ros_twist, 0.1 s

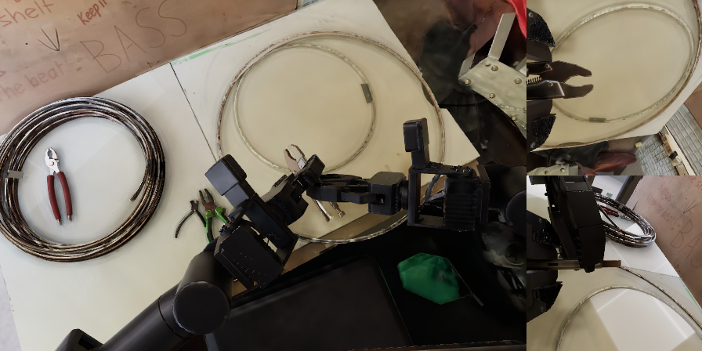R 317 -104 107, 49 71 -50, 25 -67 -70, 12. L 354 -92 110, 49 -58 -65, 6 -72 69, 42. Camera 212 40 764, 23 -8 -97, -35 -94 -1

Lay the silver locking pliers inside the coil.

right_twist: {linear: {x: -0.013, y: -0.006, z: 0.006}, angular: {x: 0.00, y: 0.00, z: 0.00}}
right_gripper: {position: 0.046}
left_twist: {linear: {x: 0.001, y: 0.003, z: -0.003}, angular: {x: 0.00, y: 0.00, z: 0.00}}
left_gripper: {position: 0.000}
